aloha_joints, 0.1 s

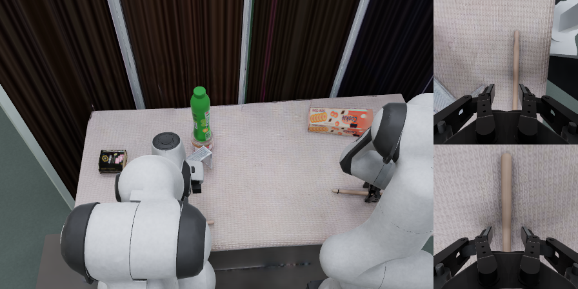R joints -16 14 -10 -155 12 168 18, 348 -443 19, 0 0 -100, -98 19 0, 48. L joints 0 -20 -8 -171 -6 150 43, 313 214 118, -1 -1 -100, -100 1 1, 40. Camera -263 142 1229, 58 -5 -81, -9 -100 0
[-0.004, -0.342, -0.131, -2.978, -0.103, 2.627, 0.759, 0.47, -0.277, 0.236, -0.181, -2.709, 0.203, 2.936, 0.319, 0.56]

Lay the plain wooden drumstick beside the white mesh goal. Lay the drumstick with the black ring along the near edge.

[-0.004, -0.342, -0.130, -2.978, -0.103, 2.625, 0.760, 0.47, -0.277, 0.230, -0.182, -2.712, 0.202, 2.934, 0.319, 0.52]
